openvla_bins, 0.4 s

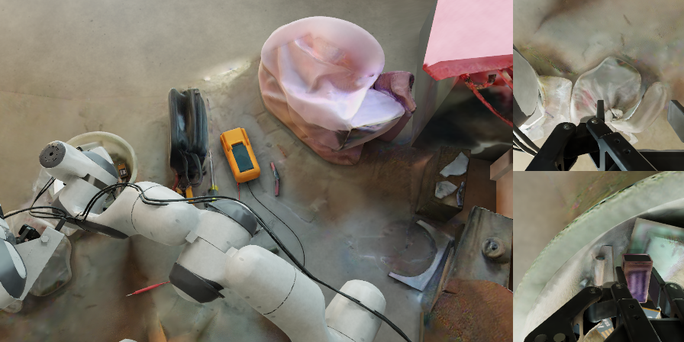R -469 58 1365, 3 28 96, -98 -17 8, 26. L -504 206 972, -9 36 93, -42 83 -36, 63. Camera 1315, 0 -40 -92

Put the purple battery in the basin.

128 128 127 128 128 128 44 128 128 128 128 128 128 181
